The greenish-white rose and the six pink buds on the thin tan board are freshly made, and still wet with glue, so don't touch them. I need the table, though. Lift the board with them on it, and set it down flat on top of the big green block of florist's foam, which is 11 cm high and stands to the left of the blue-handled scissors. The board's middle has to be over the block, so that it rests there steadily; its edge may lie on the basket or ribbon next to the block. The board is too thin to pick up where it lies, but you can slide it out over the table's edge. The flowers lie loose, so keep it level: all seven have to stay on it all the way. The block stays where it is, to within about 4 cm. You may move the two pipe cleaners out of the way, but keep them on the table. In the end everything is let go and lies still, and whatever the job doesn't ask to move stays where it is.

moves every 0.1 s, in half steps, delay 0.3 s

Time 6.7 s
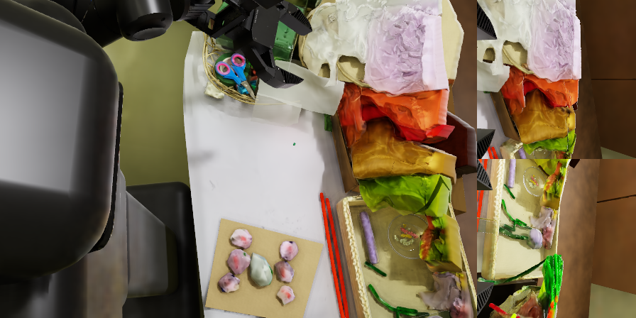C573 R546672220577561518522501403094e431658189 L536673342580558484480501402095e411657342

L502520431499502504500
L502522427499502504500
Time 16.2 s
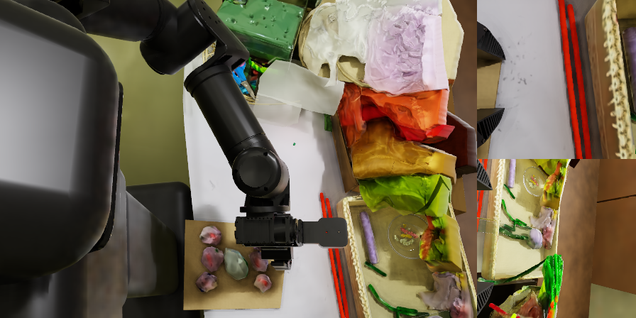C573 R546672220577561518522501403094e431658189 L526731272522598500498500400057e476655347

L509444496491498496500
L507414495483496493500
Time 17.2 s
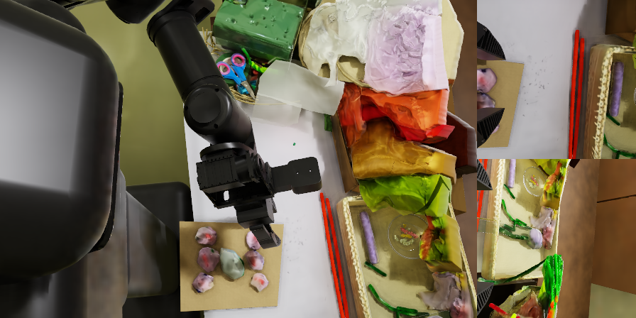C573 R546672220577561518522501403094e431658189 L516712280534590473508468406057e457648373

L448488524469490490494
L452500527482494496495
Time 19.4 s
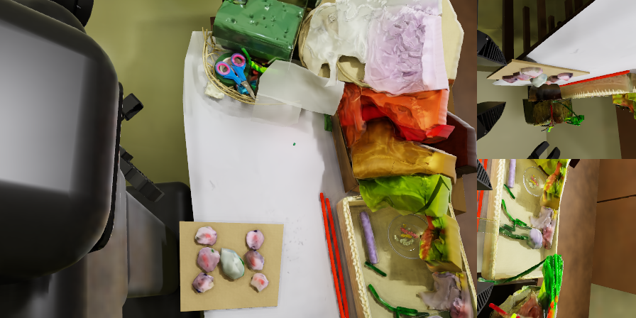C573 R546672220577561518522501403094e431658189 L460719294575512434504401487043e410639373

L509520498493496496500
L507516497494498499500
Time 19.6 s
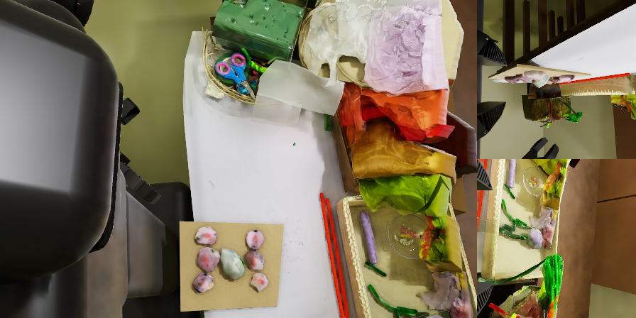C573 R546672220577561518522501403094e431658189 L460722293576507435503400492043e410642369

L507514497494498499500
L507512497495496497500e497514477
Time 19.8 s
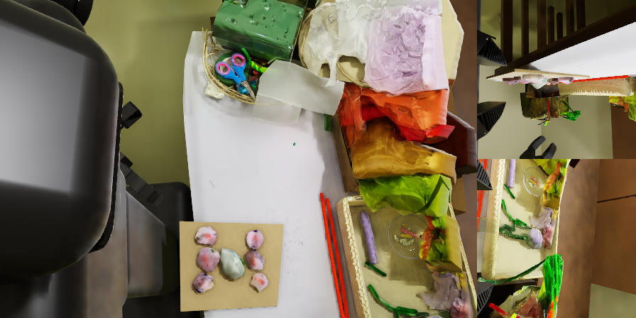C573 R546672220577561518522501403094e431658189 L460724293577505436502400494043e410645367

L507512495494496499500
L504512499494498499500
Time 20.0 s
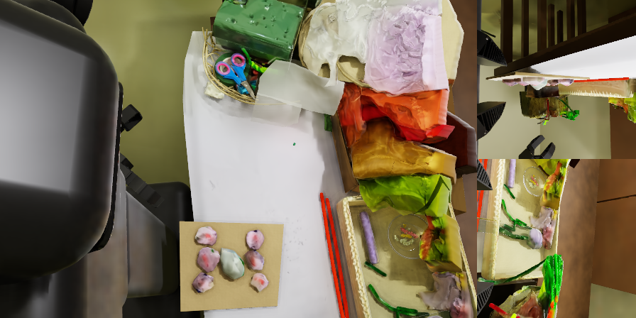C573 R546672220577561518522501403094e431658189 L460726293577503436501400496043e410646365

L502508498
L506504499
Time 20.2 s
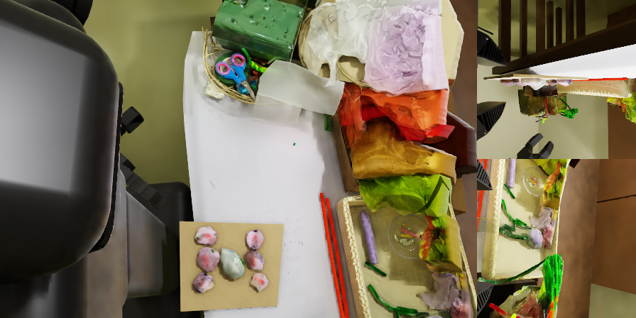C573 R546672220577561518522501403094e431658189 L461727293578502437501400498043e410648363

L504498499
L504498499
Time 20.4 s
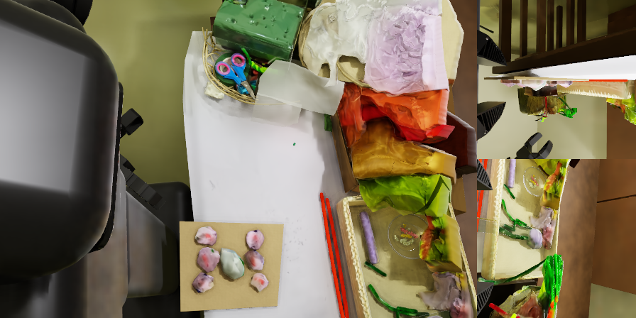C573 R546672220577561518522501403094e431658189 L461728293577501437500400499043e410649362

L504498499
hold
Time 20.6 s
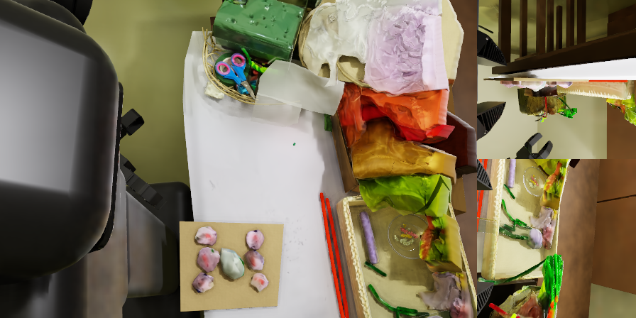C573 R546672220577561518522501403094e431658189 L461728293578500437500400500043e410649361

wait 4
L513502484500504500488
L526504471500508500488
L534502464498508498490
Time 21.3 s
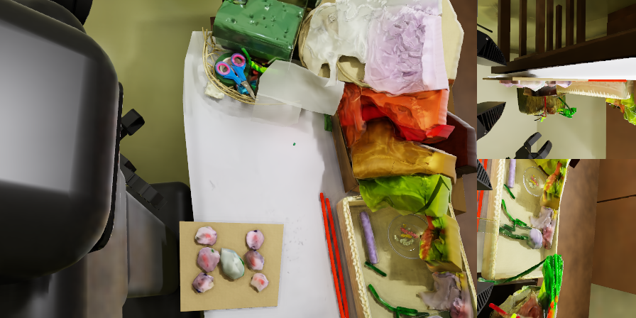C573 R546672220577561518522501403094e431658189 L461728293578500437500400500043e411649361

L532502464500508500500
L530504463500510500500
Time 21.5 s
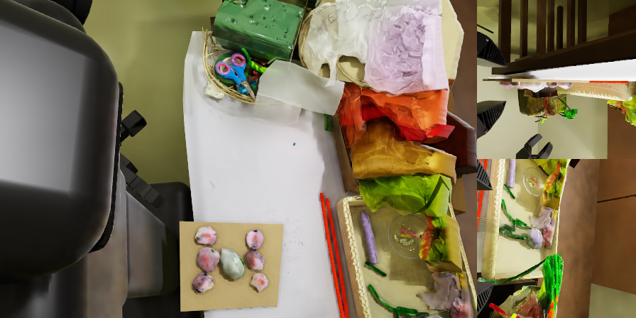C573 R546672220577561518522501403094e431658189 L464728290576501435500400500035e412650361

L529502465500510500500
L531504467500506500488
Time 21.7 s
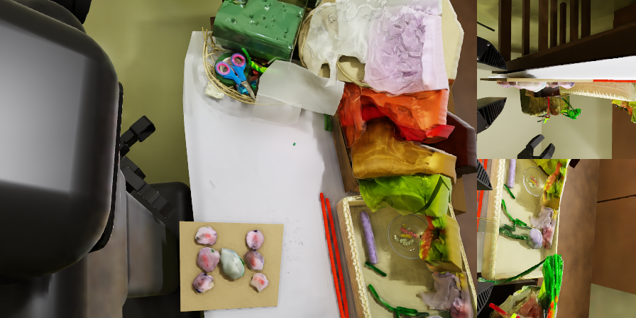C573 R546672220577561518522501403094e431658189 L467729286574501433500400500031e414651361

L529502467500502498488
L519502475500502498483
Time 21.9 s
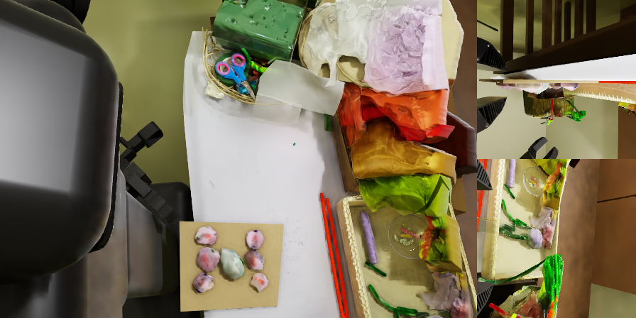C573 R546672220577561518522501403094e431658189 L470729283572501431501400499031e416652360

L511502488500502500489
L502504498500500500488
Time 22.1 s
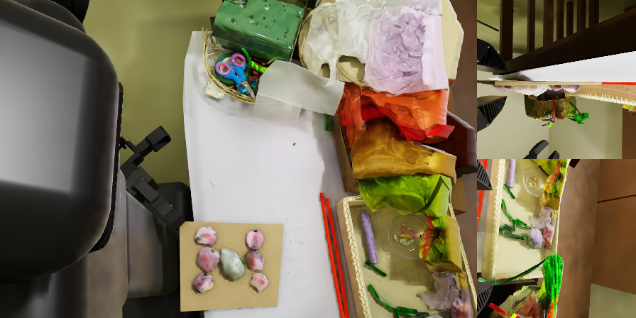C573 R546672220577561518522501403094e431658189 L474729279572500430500400500023e417654359

L498502500500500500492
L496502499
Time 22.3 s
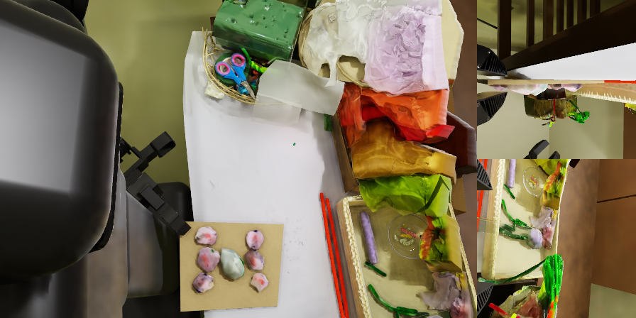C573 R546672220577561518522501403094e431658189 L475729278571500430500400500017e418654358

hold
hold
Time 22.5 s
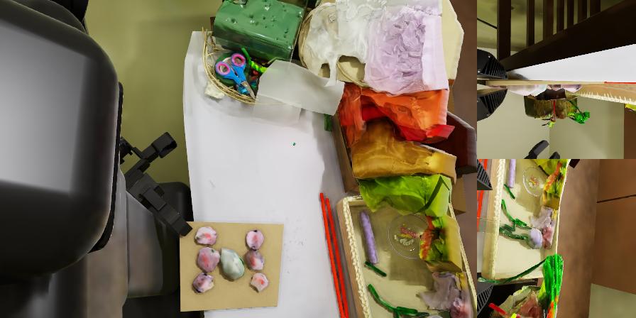C573 R546672220577561518522501403094e431658189 L475729278571499430500400500009e418654358

hold
L498500502502500500495
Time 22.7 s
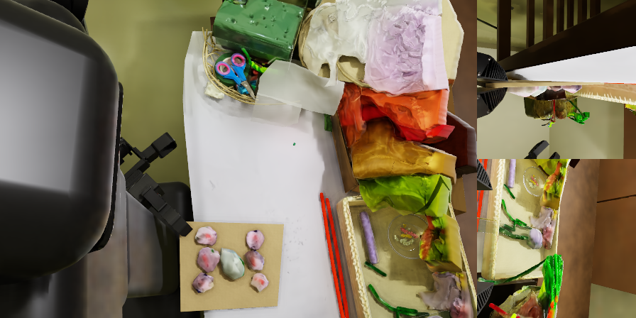C573 R546672220577561518522501403094e431658189 L475729278571499430500400500006e418655358

L498496502500500500495
L498484502
L498472500
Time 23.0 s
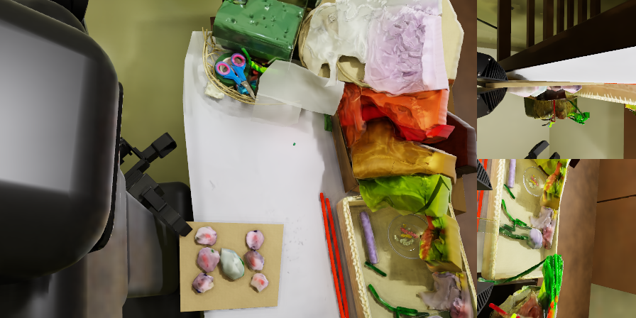C573 R546672220577561518522501403094e431658189 L475730278571500430500400500006e418654358

L498454498
L498440498
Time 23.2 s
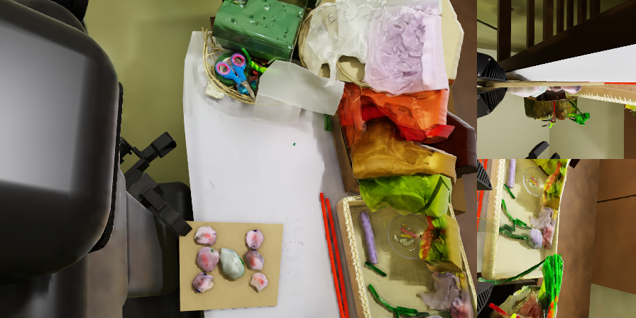C573 R546672220577561518522501403094e431658189 L475729278571500430500400500006e418654359

L498458498e479476522
L498482498e485488505
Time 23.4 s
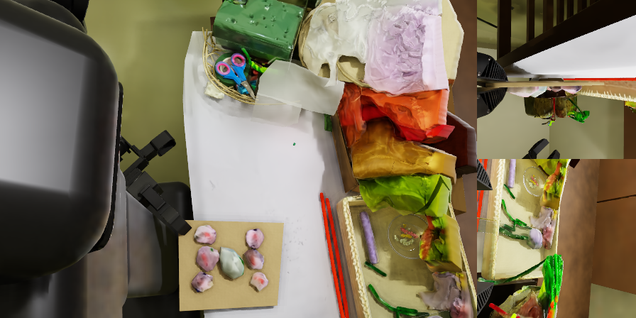C573 R546672220577561518522501403094e431658189 L475725278571500430500400500006e417652362

hold
hold
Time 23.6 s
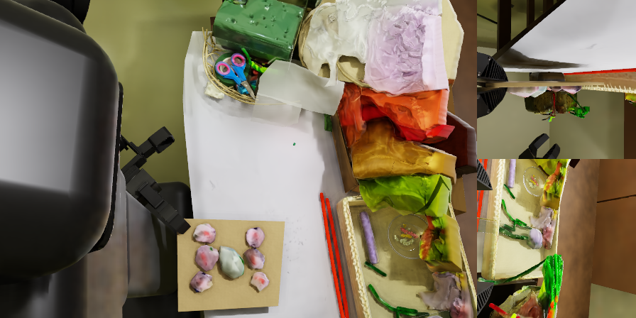C573 R546672220577561518522501403094e431658189 L475720278571500430499400500006e416650364

hold
hold
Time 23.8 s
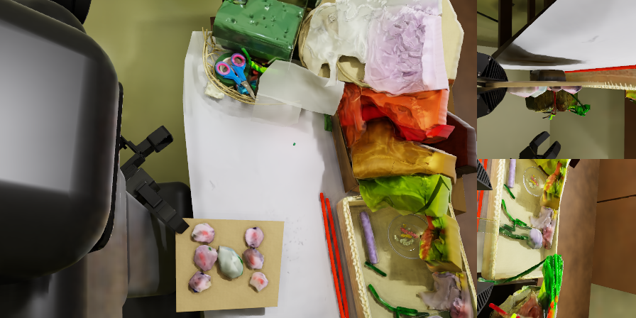C573 R546672220577561518522501403094e431658189 L475720278571500430500400500006e415649364

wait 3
L502488521
L504474542
L505464566502496500496
L503454574500490500496
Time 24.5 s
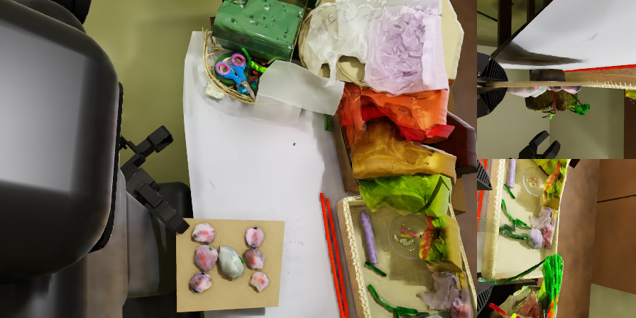C573 R546672220577561518522501403094e431658189 L475718279571499430500400501006e415648366

L502452580500488500496
L503452578500488500496
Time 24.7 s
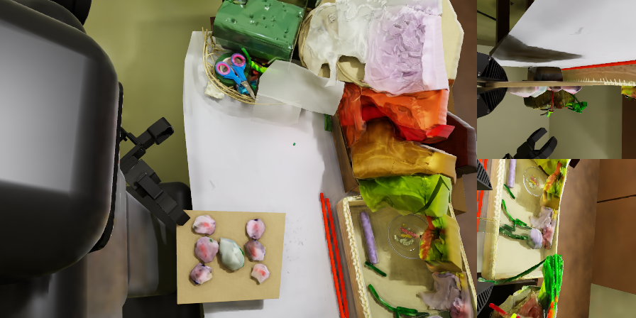C573 R546672220577561518522501403094e431658189 L475716284572500430500400500006e415645369

L504452580500488500496
L505452578500488500496
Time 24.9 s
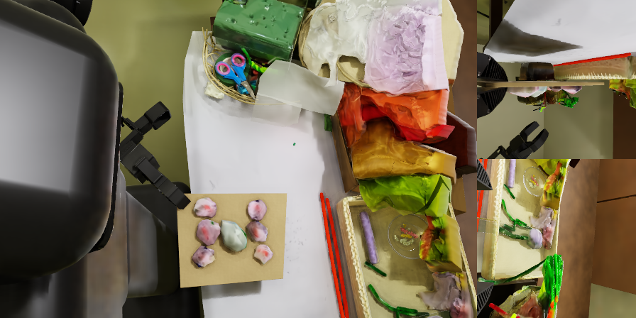C573 R546672220577561518522501403094e431658189 L476710293575500434500400500006e414639376

L503458574502490500496e495446536
L503464568500490500496e496452528
